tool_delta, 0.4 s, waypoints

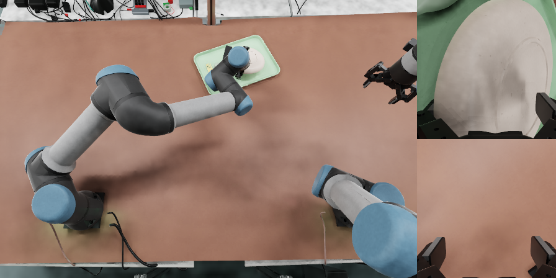R 547 712 439, -1 100 4, 75 3 -66, 85. L 151 977 768, 18 83 53, 25 -56 79, 85. Camera 1029, -1 93 37, 100 2 0

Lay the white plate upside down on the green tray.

R500500500 L501530511488501501501
